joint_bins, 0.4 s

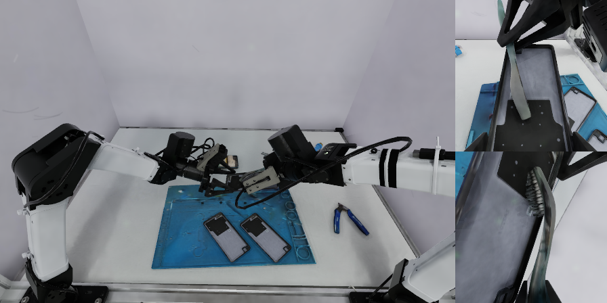R joints 51 88 64 -21 22 -84, 316 -116 179, 70 26 -67, 51 47 72, 15. L joints -39 113 63 22 53 21, 296 -3 139, -7 -96 -29, -100 7 2, 74. Camera -168 5 656, 76 1 -65, 2 -100 1

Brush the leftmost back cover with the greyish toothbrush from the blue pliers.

124 115 137 113 126 127 0 128 128 128 128 128 128 169
